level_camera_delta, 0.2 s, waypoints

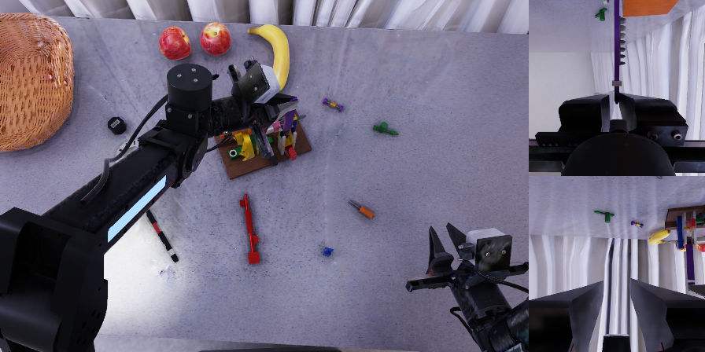R 279 575 110, -12 41 90, -99 0 -13, 26. L 43 549 330, 89 26 37, -36 -7 93, 6. Camera 766, 0 94 34, 100 0 0

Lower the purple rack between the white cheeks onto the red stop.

R500500500500501500499 L500511501500499500494
